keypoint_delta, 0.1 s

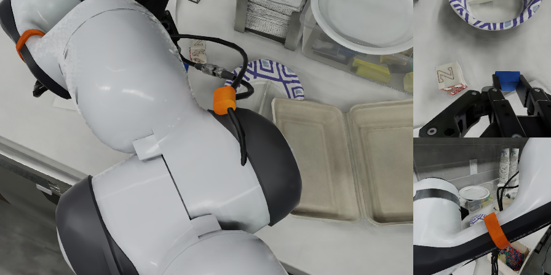R -52 731 554, 57 81 -13, -29 5 -96, 26. Camera 799, 0 88 48, 100 0 0

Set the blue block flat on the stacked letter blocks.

R546447479425536498436534548
